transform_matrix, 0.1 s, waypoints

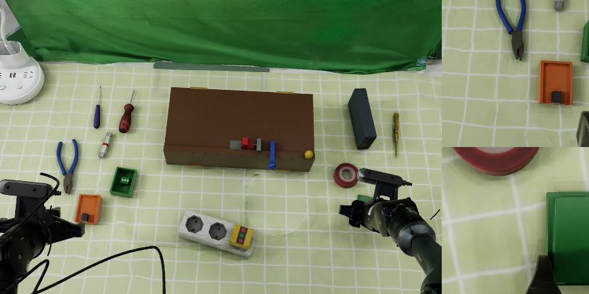R 332 -288 15, 27 -4 -96, -14 -99 0, 42. L 245 330 175, 57 0 -82, 1 -100 1, 0. Camera 11 9 1027, 42 3 -91, 7 -100 0
right matrix: 0.953 -0.138 0.269 0.332 -0.133 -0.990 -0.040 -0.288 0.272 0.002 -0.962 0.015; gripper: 0.042
left matrix: 0.824 0.009 0.566 0.245 0.011 -1.000 0.000 0.330 0.566 0.006 -0.825 0.175; gripper: 0.000

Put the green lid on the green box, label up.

right matrix: 0.956 -0.138 0.261 0.331 -0.132 -0.990 -0.040 -0.287 0.264 0.004 -0.965 0.040; gripper: 0.036
left matrix: 0.805 0.048 0.591 0.243 0.103 -0.993 -0.060 0.313 0.584 0.109 -0.804 0.183; gripper: 0.041
